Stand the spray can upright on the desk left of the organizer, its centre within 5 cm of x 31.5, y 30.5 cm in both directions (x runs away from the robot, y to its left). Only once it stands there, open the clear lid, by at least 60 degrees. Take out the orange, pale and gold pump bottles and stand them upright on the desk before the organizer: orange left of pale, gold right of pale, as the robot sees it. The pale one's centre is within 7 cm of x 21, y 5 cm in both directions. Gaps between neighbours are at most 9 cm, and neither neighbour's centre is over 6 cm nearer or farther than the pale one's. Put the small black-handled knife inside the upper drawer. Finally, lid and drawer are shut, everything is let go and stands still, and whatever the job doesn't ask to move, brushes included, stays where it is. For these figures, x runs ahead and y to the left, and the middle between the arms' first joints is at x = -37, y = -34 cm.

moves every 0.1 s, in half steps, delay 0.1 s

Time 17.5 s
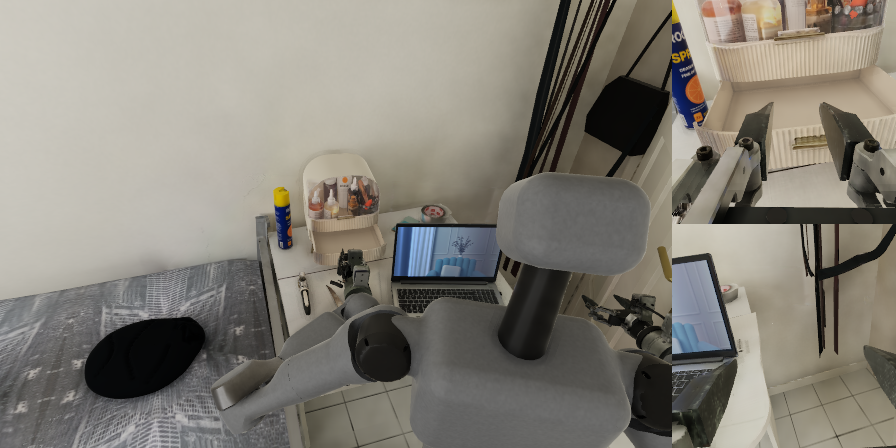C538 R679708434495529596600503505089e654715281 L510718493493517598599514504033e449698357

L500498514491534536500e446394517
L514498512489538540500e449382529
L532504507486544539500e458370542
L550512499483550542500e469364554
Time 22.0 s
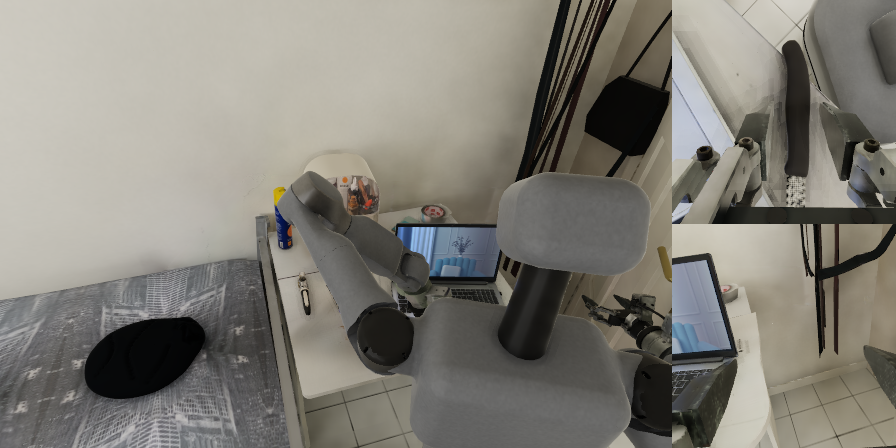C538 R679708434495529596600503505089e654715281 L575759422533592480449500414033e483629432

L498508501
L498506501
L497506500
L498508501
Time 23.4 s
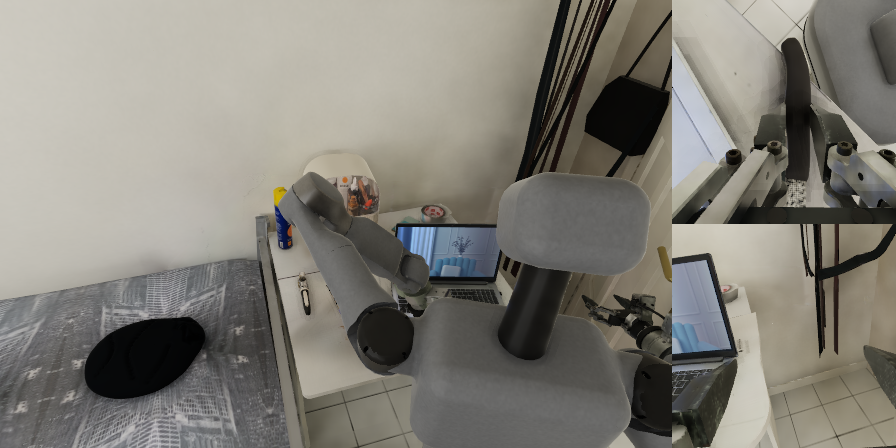C538 R679708434495529596600503505089e654715281 L575760422533592480449500414017e483630433

L500500500500500500491
L500484500
L500468500
L471448508
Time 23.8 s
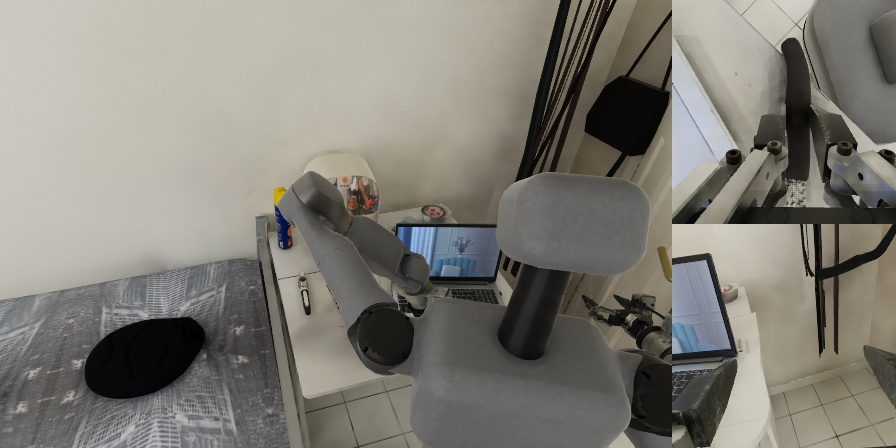C538 R679708434495529596600503505089e654715281 L575758422533592480449499414017e480628430

L446434517
L429434524
L426438523
L423442523
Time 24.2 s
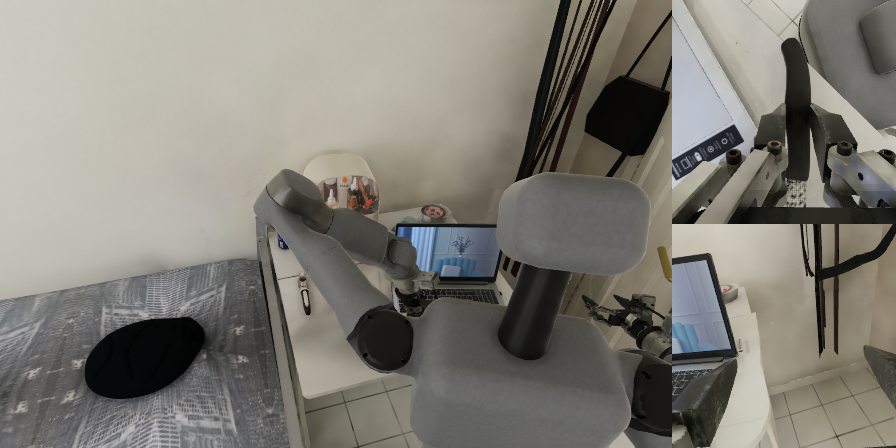C538 R679708434495529596600503505089e654715281 L563746425533592479448499414017e470622420

L423444523
L421446524
L421446527
L420444530
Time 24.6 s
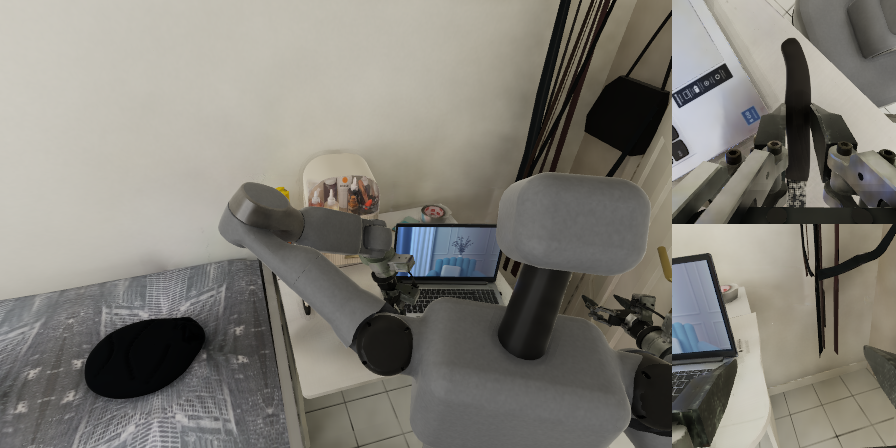C538 R679708434495529596600503505089e654715281 L545734429532592479448499415017e455621403

L422444528
L456466521
L488490511
hold
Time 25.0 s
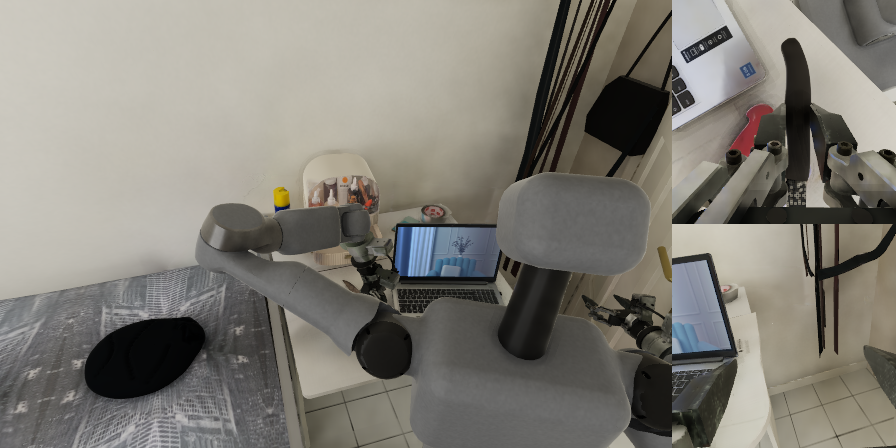C538 R679708434495529596600503505089e654715281 L535727433533592480449500414017e448624393

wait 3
L502500513502494499490e501500502
L511498554502480496490e508494511
L517496610505460494490e518488529
L511496664511442495490e528484539
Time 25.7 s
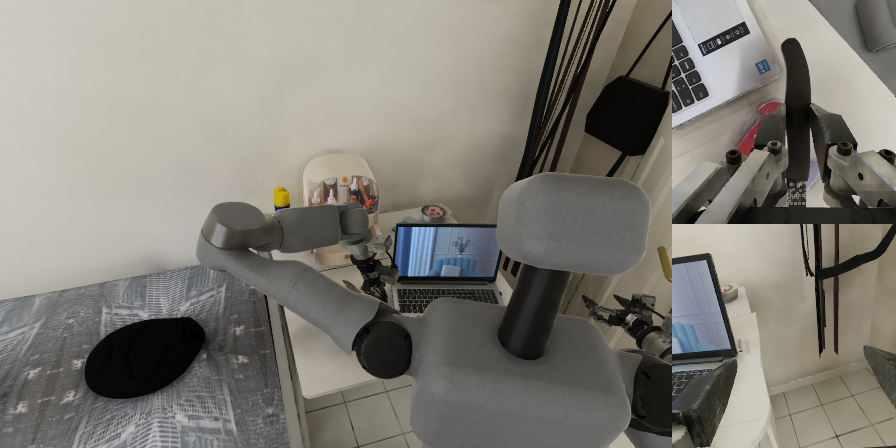C538 R679708434495529596600503505089e654715281 L538726443538591487462502408017e450623395

L496496702517430496490e534484547
L475496724520426501490e539488555
L454496729520424503490e544492562
L439496718519428506490e547498562
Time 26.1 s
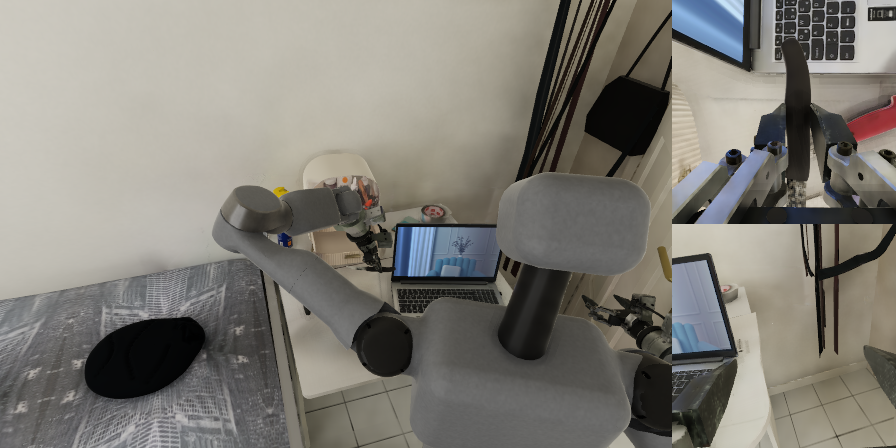C538 R679708434495529596600503505089e654715281 L534725487538590520515515402017e457620405

L426496690517434507490e543504558
L430496650515446507490e539508548
L442498608510460507490e531508537
L465498564506476505490e520508525
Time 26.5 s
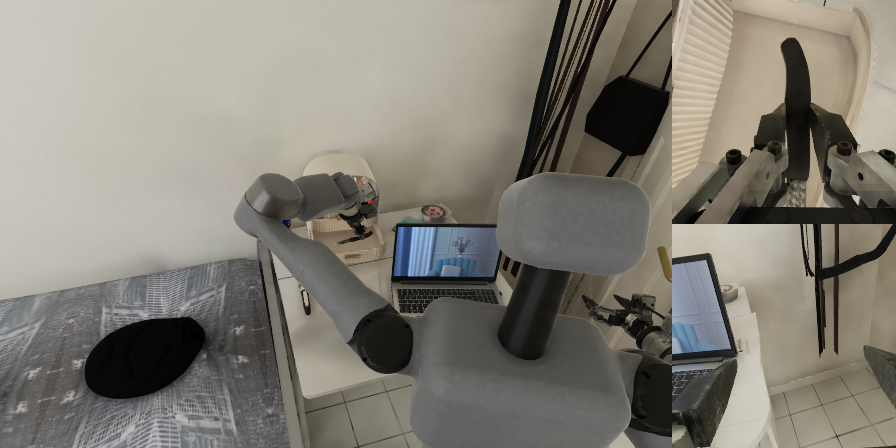C538 R679708434495529596600503505089e654715281 L520725518521589541550526418017e464620414

L489498525502490503490e508504511
L499500506
L504500502
hold
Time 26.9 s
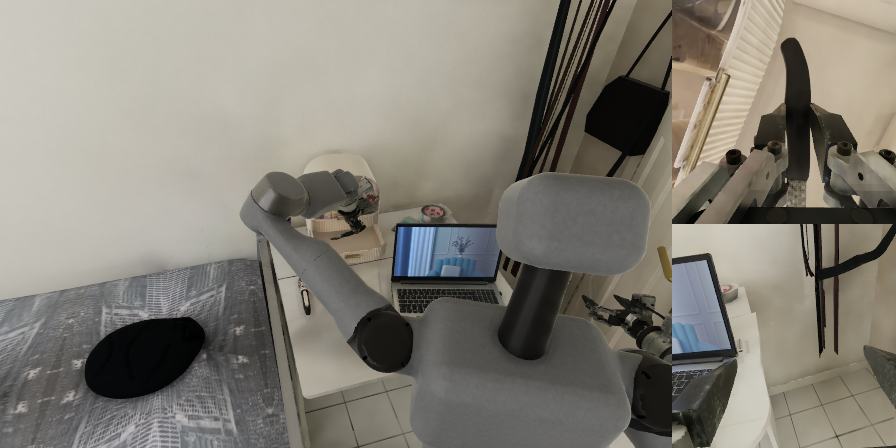C538 R679708434495529596600503505089e654715281 L519725521518589543554528420017e466621417

L504500502
hold
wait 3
L500518500
L500536500
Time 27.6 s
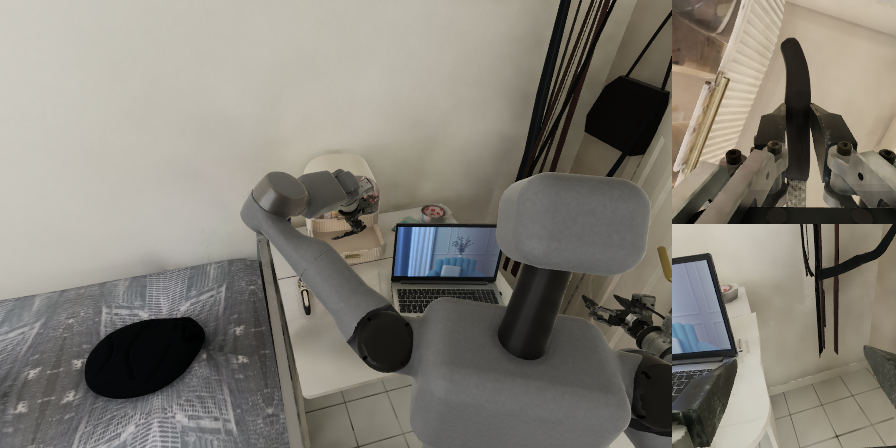C538 R679708434495529596600503505089e654715281 L519725522517589543554528420017e467622417

L500550497
L500550497e520498518
L499548498e523494518
L492546499
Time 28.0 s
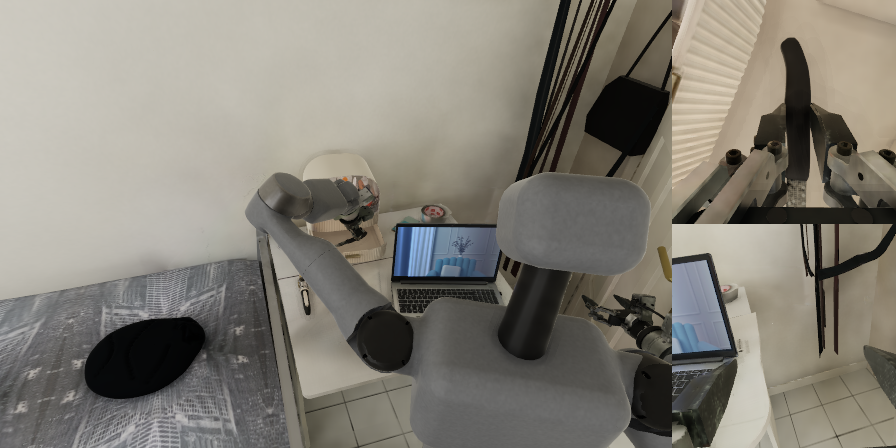C538 R679708434495529596600503505089e654715281 L520735522518588543554528420017e469623420

L492530499
L497512495
L497500500500500500514
L498500501500500500511
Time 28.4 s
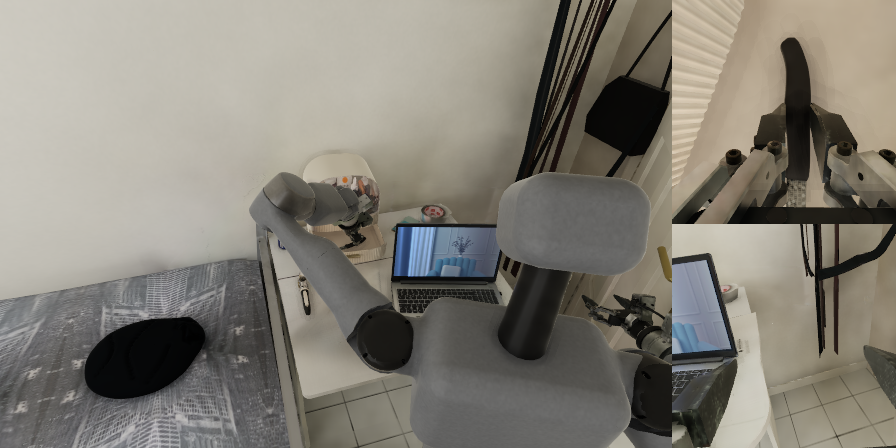C538 R679708434495529596600503505089e654715281 L519739521518589543554528420017e470624422

L497500500500500500508
hold
hold
hold
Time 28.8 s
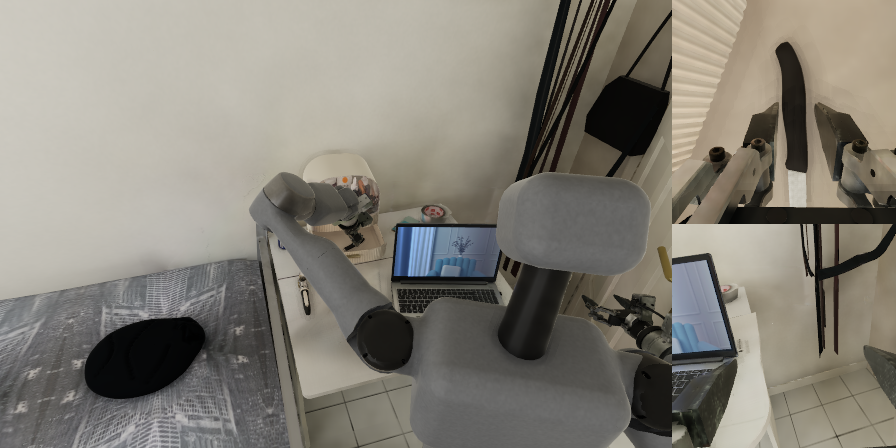C538 R679708434495529596600503505089e654715281 L519738522517589543554528420026e470624421

hold
L500480500
L500460500
L492436486502500499508
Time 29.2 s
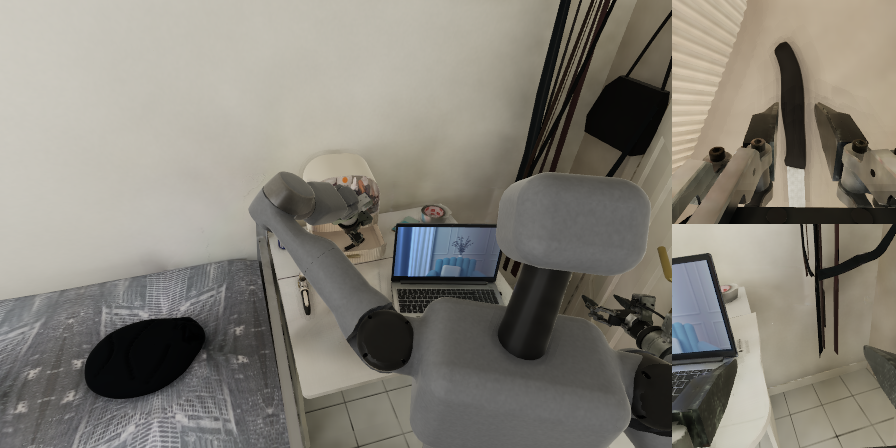C538 R679708434495529596600503505089e654715281 L519736521518589542554527420026e469622420

L484426467500500500508e484446453
L480440451500500500521e481444445
L477454443501502502518
L477470443500500500512
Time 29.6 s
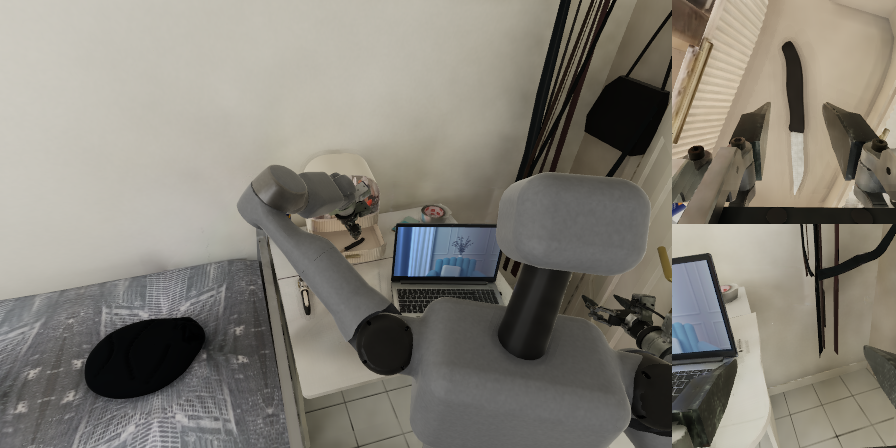C538 R679708434495529596600503505089e654715281 L515723513518589543554528420046e465614410

L480474448500500500518
L485476454500502500515e493464459
L486480463500502500511e505458465
L484482470
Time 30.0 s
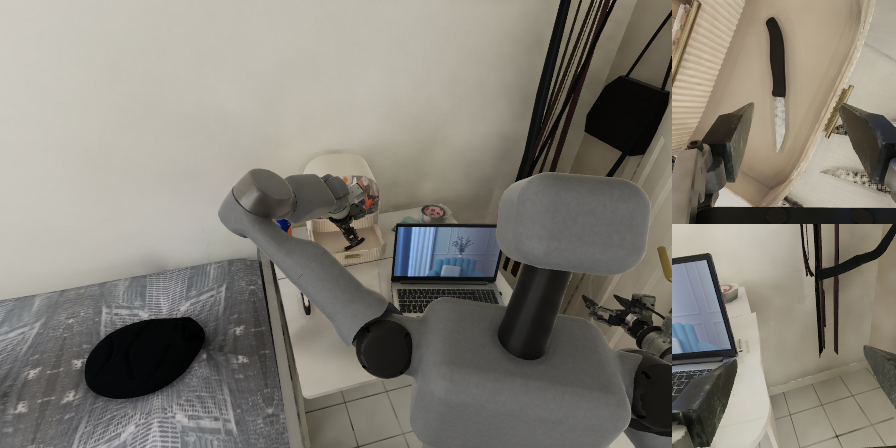C538 R679708434495529596600503505089e654715281 L512718505518588543553528420061e461610402

L490488475
L492490481500500500508e510474483
L494492485500500500508e519468489
L491492487498500501506
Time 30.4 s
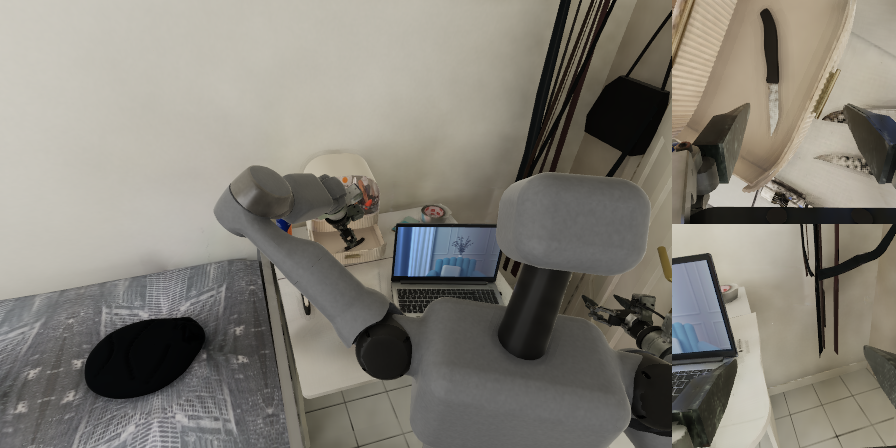C538 R679708434495529596600503505089e654715281 L510715500519588543553528420069e461605397

L493494490
L494494492
L496496491e515476494
L496496491e521472495
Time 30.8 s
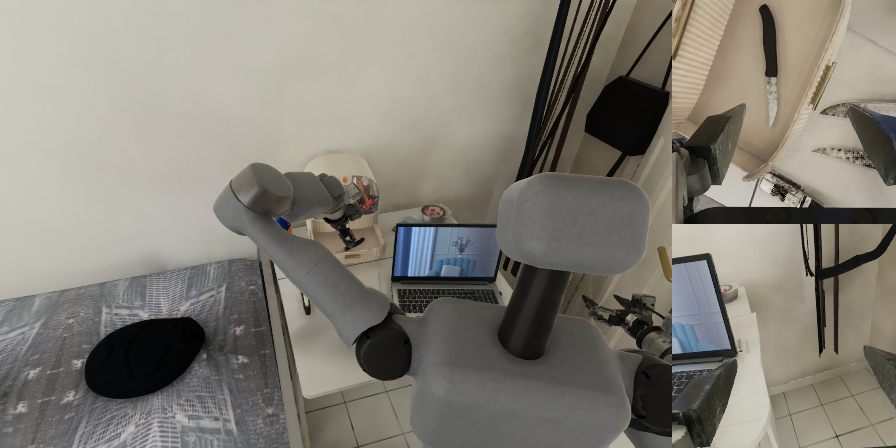C538 R679708434495529596600503505089e654715281 L509714498519589542553527420071e462602395

L491496491
L494498495
hold
Le508492501
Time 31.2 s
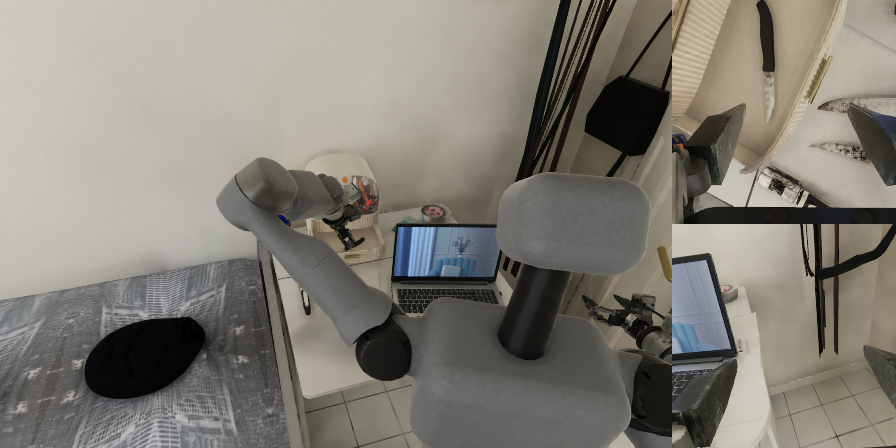C538 R679708434495529596600503505089e654715281 L508714497519589542553527420071e464599394

Le508492501
hold
hold
hold
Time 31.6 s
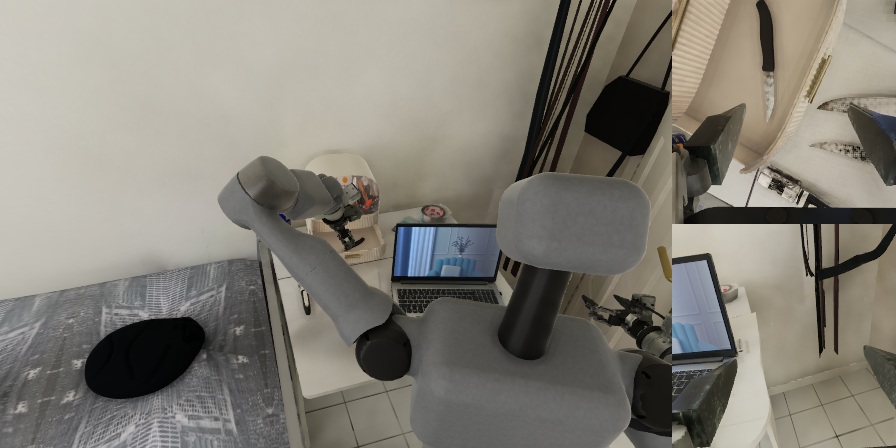C538 R679708434495529596600503505089e654715281 L508714497519589542553527420071e464599394

L497500502503498500500e499500498
L487502506506496501500e493504493
L475506510510494497500e481514487
L462510515515490497500e468524479
L452514515518486494500e459532473
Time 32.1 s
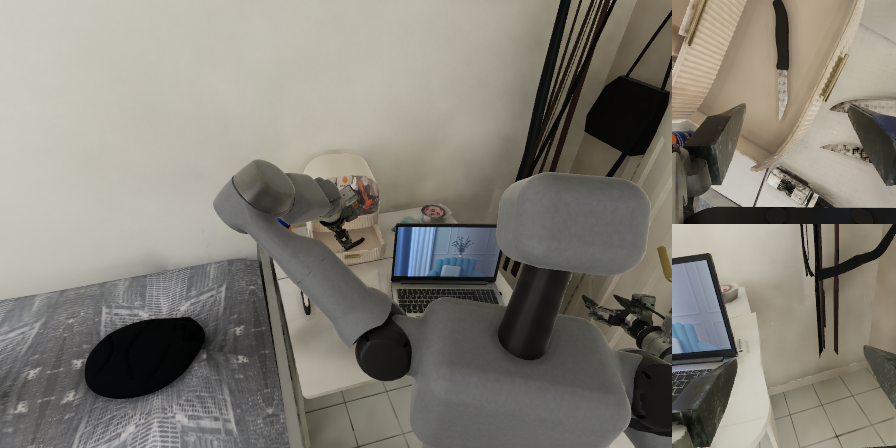C538 R679708434495529596600503505089e654715281 L503714499517585550557533425071e461602391

L452514515523484494500e452540468
L449518511524482493500e449550463
L457520508526482489500e446560462
L462522505528478488500e448570461
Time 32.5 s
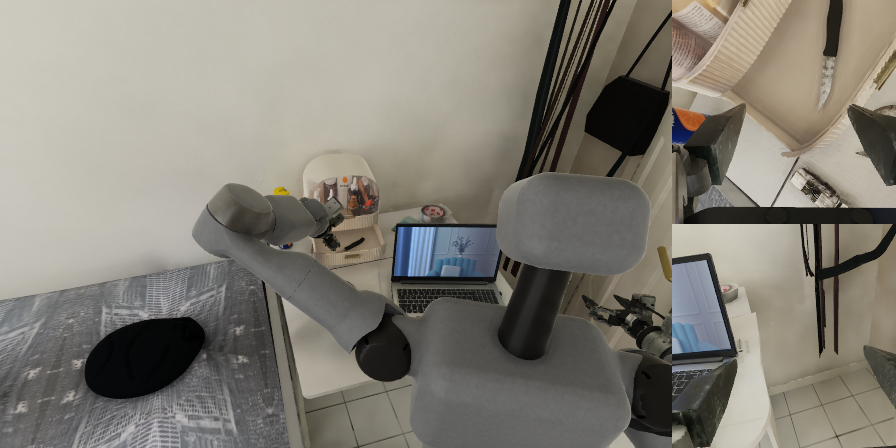C538 R679708434495529596600503505089e654715281 L493716503514575565567542438071e452610385

L473524500528476485500e450580464
L488522494529478482500e454588466
L499522488528476480500e461594469
L514518485528476478500e467600474
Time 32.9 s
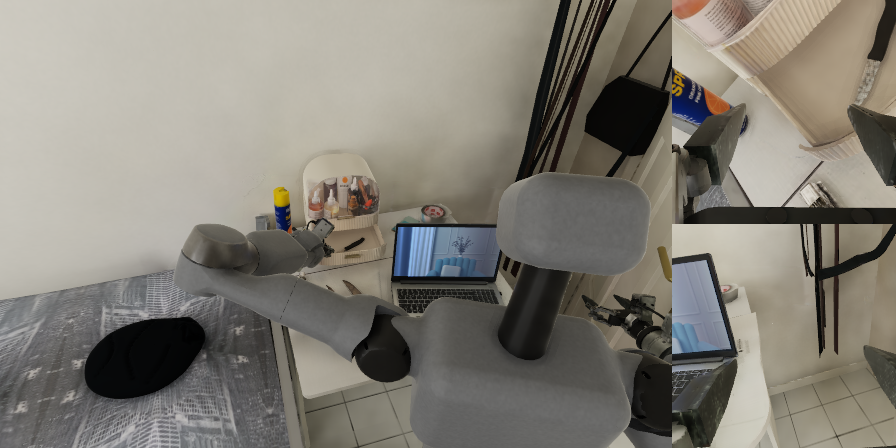C538 R679708434495529596600503505089e654715281 L487720504506554584582545465071e442630378

L528514480526476474500e474604481
L536512475523474474500e484604487
L545506473522476472500e491604494
L551504469519478472500e499600498
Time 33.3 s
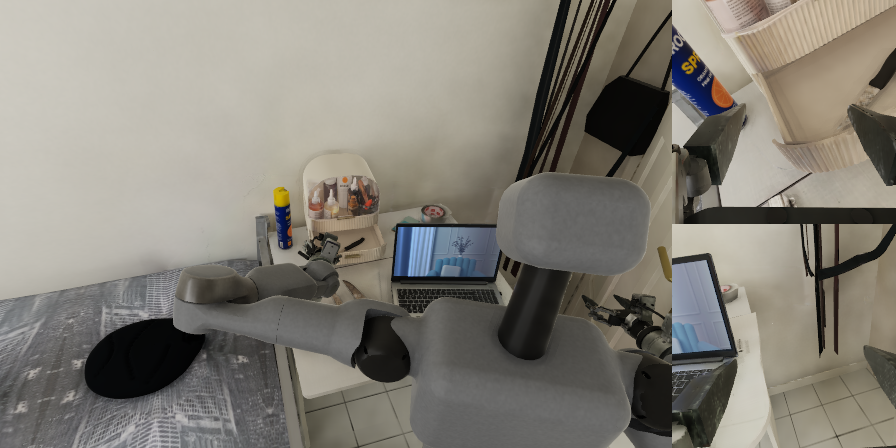C538 R679708434495529596600503505089e654715281 L492721500497537593594533490071e438651375

L555502466516478471500e505594504
L556498465514480471500e510588507
L553498465510482473500e514578510
L548498468509484474500e516566513
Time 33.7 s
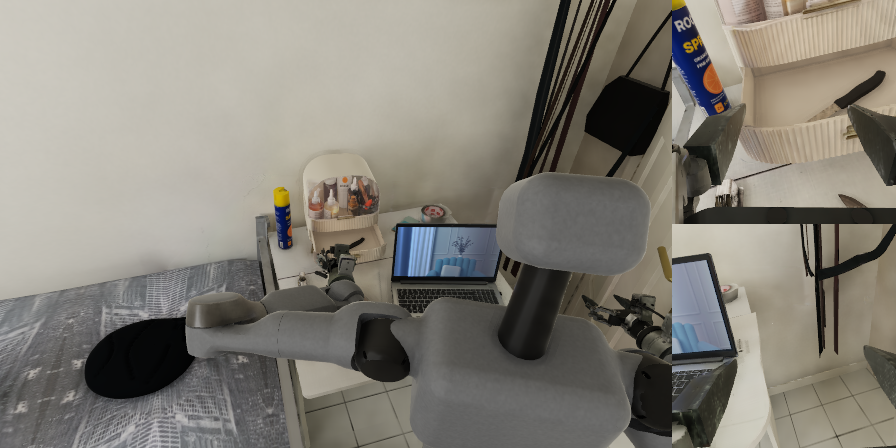C538 R679708434495529596600503505089e654715281 L502721493488528595599514509071e439669376

L544498472507488478500e516556513
L534498476503492483500e514544510
L526500481504494488500e510530507
L516500488501496492500e507518507
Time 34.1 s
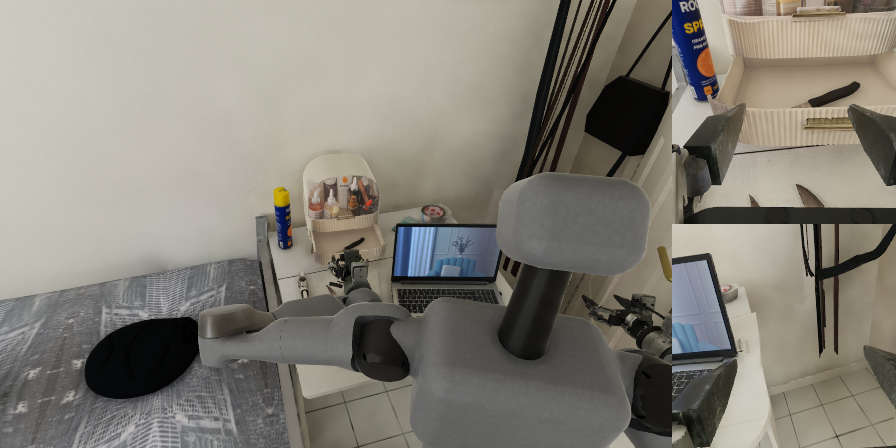C538 R679708434495529596600503505089e654715281 L508720489484526595599501516071e441678377

L508504494e502508503
hold
hold
hold
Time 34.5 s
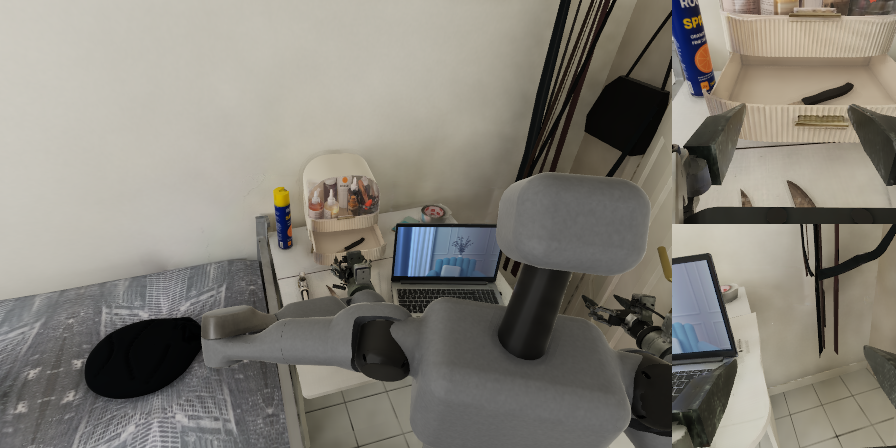C538 R679708434495529596600503505089e654715281 L509721488484527595599500517071e443682378

hold
L508520514503500500500
L515538528507500503500
L517558537507500503500
L516562540508498501500
L510548532506498501500
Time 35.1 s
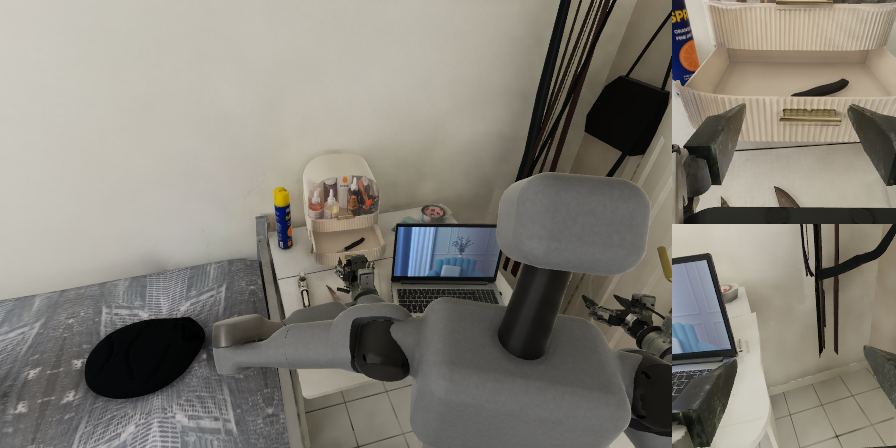C538 R679708434495529596600503505089e654715281 L513728494484521596599499517071e447691380

L508538531504500502500
L506526540507500503500
L498520546
L490508549
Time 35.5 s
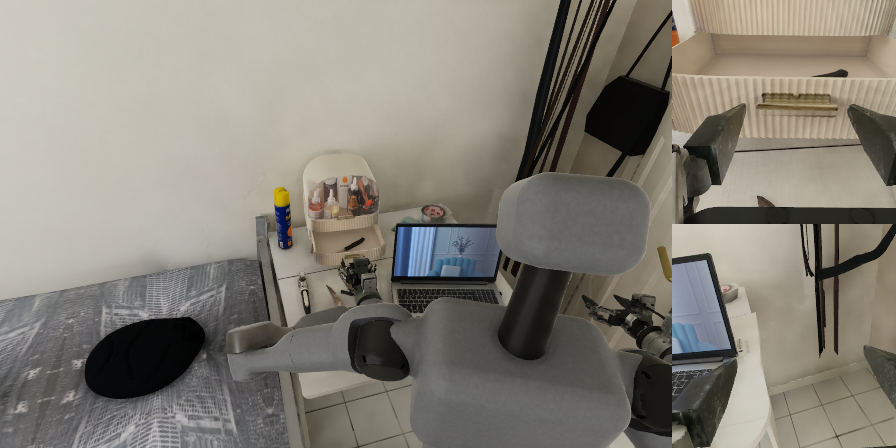C538 R679708434495529596600503505089e654715281 L515735502484518597599499517071e453700382

L486498559e514514512
L484496568e517516517
L482496572
L480496573
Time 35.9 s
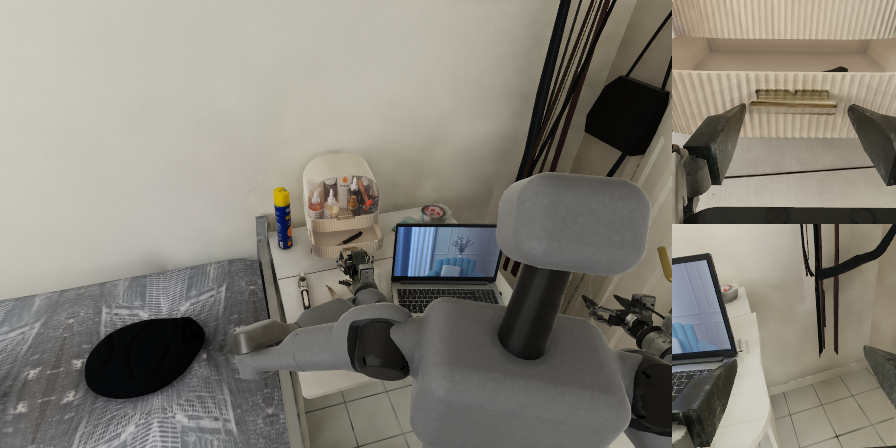C538 R679708434495529596600503505089e654715281 L514736512484518597599500516071e456702385

L481496570
L483496566
L484496550
L488496535
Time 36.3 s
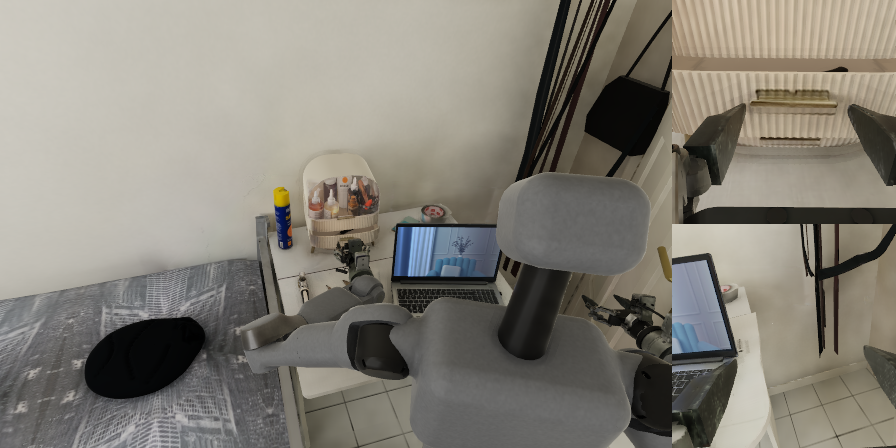C538 R679708434495529596600503505089e654715281 L511736526484518597599500517071e459704391

L491496529
L492496527
L493496517
L496496508
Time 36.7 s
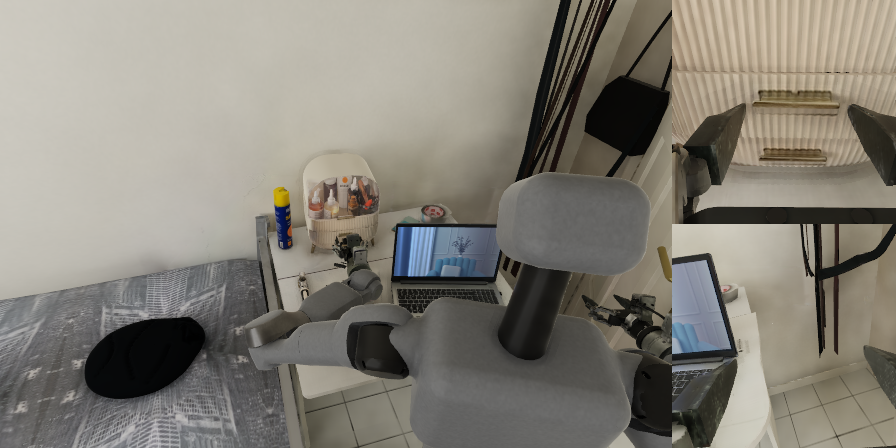C538 R679708434495529596600503505089e654715281 L510735530483518597599500517071e460704392

L501482487
L505464469
L505430472500502500506
L506408484500502500506
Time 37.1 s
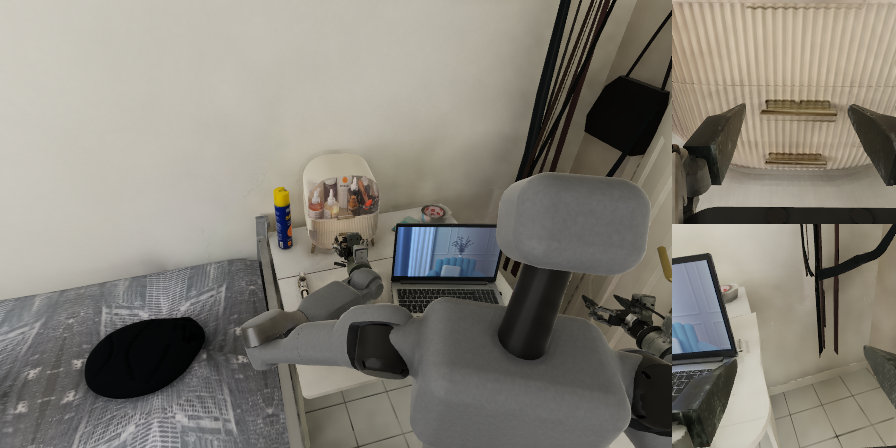C538 R679708434495529596600503505089e654715281 L510731527483518597598500517072e459703392

L502404496503500500508
L506422501503500498505
L501458502
L500482503
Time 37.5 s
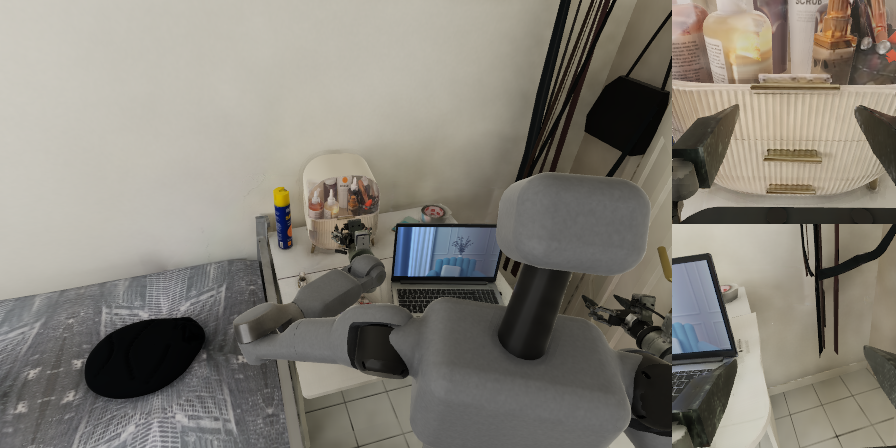C538 R679708434495529596600503505089e654715281 L511716525483518597599499517079e456698392

hold
hold
L497500510
L496500518
L496502522
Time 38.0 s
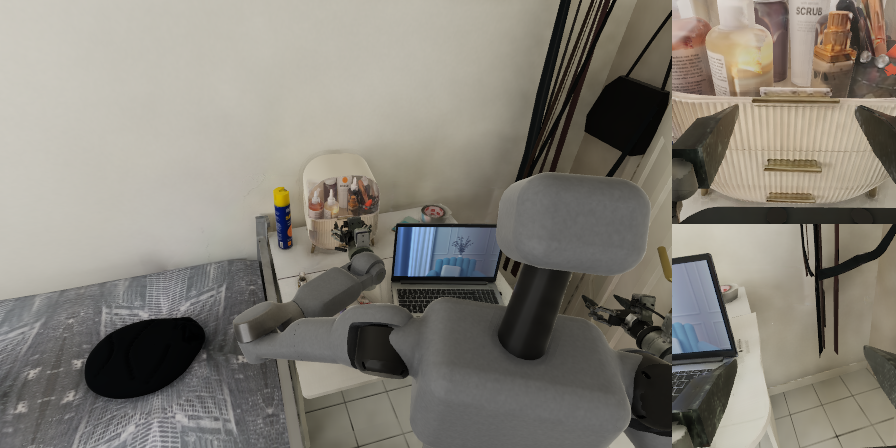C538 R679708434495529596600503505089e654715281 L510715527483518597598499517079e456698393

L496504522
L496504512
L498502504
L501502502498500501471
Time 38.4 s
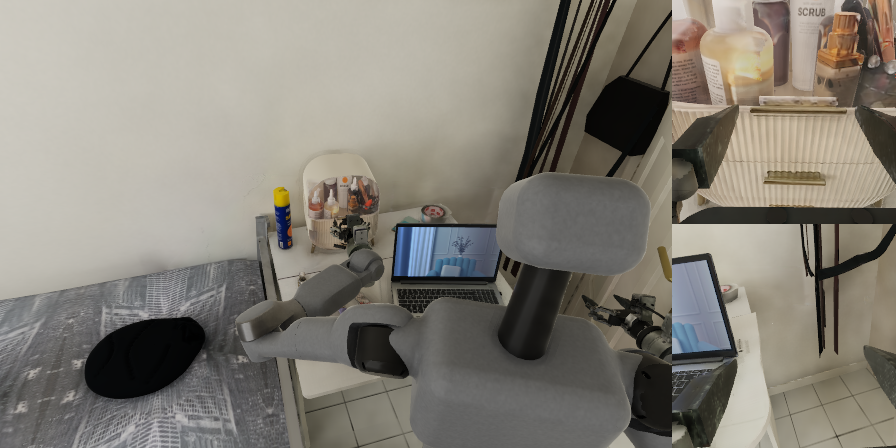C538 R679708434495529596600503505089e654715281 L510715530483518597598499518079e457698394

L501502502498500501471
L501500502500500500478
L500502500500500500486
L500502500500500500486
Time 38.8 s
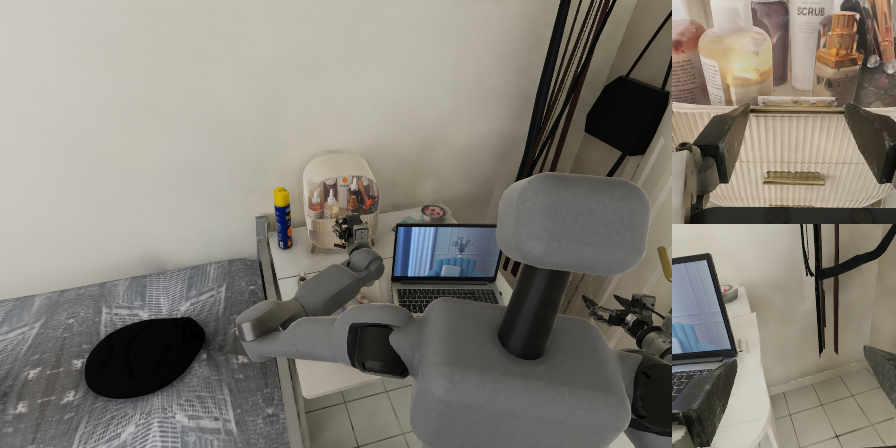C538 R679708434495529596600503505089e654715281 L510715530483518597598500518065e457698394

L500502500500500500486
L503496480
L507490461
L510482449
L510478449
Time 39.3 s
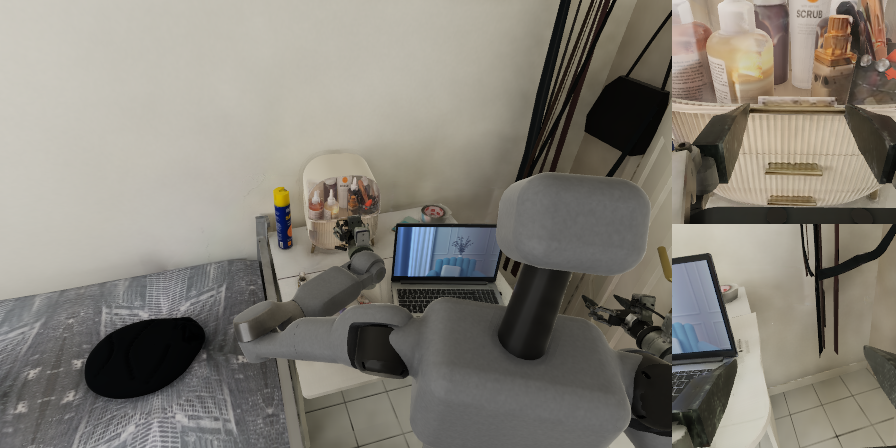C538 R679708434495529596600503505089e654715281 L511713525483518597598500518065e455697392

L510476451
L509474454
L508484473500500500516
L503496490500500500516
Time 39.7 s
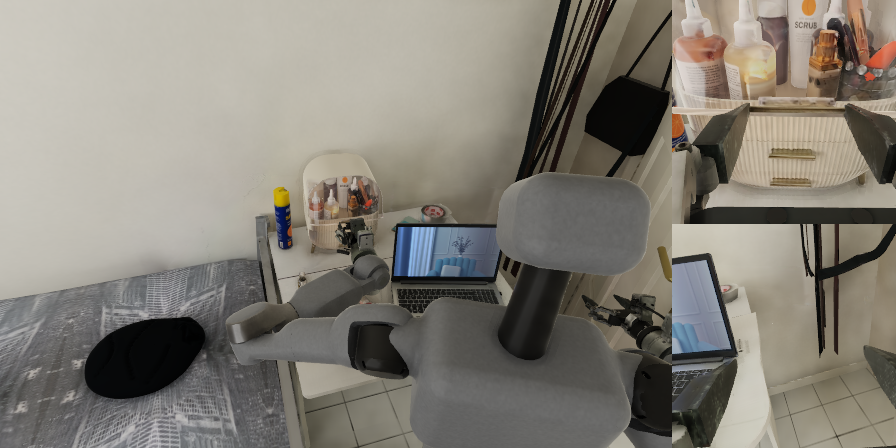C538 R679708434495529596600503505089e654715281 L512709516483518597598500518067e452695390

L500502497500500500513
L500500497500500500505
hold
hold
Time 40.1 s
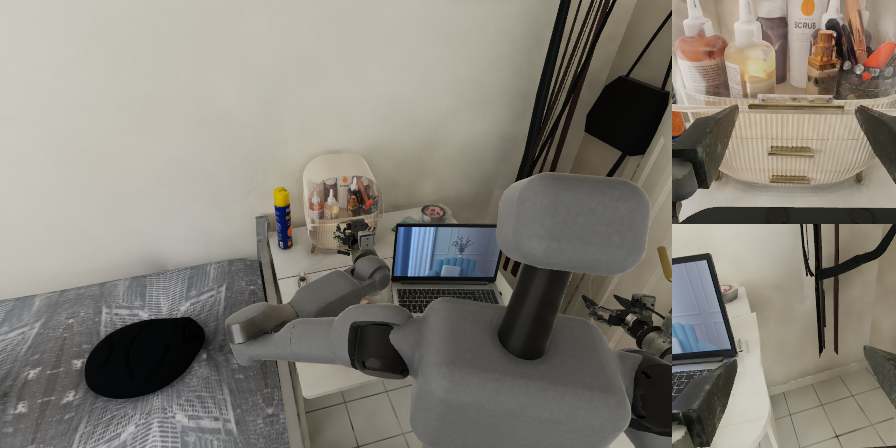C538 R679708434495529596600503505089e654715281 L513709516483518597598499518080e452695389

hold
L499512498
L499522496
L500534500
L502536506
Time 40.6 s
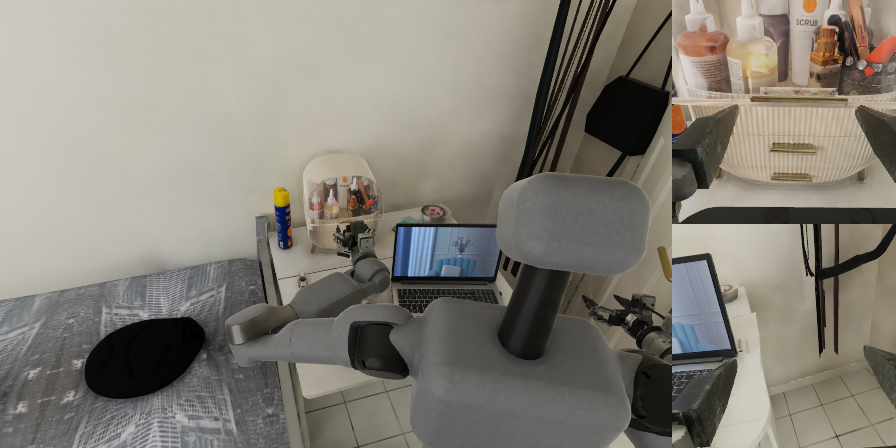C538 R679708434495529596600503505089e654715281 L512712515482517597598499518080e453695389

L498524518501500502500
L496512530504500502500
L494504536506500501500
L492500537507500500500
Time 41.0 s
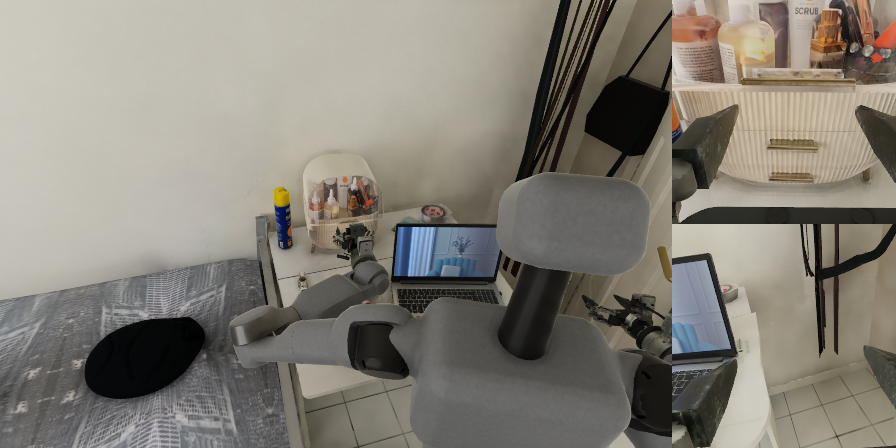C538 R679708434495529596600503505089e654715281 L512715520482515597598500518080e454697390

L496486512
L504474488
L509454464
L510444451
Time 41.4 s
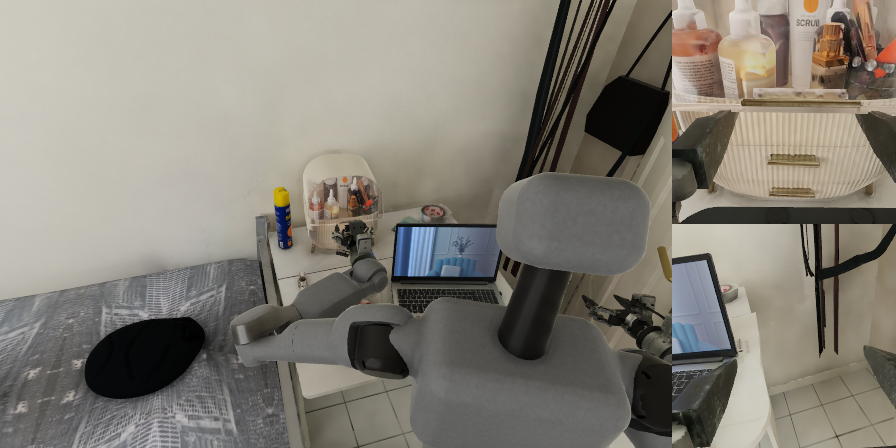C538 R679708434495529596600503505089e654715281 L511711519482514597598500518080e453696390

L513422446
L513408449
L513394459
L510384469
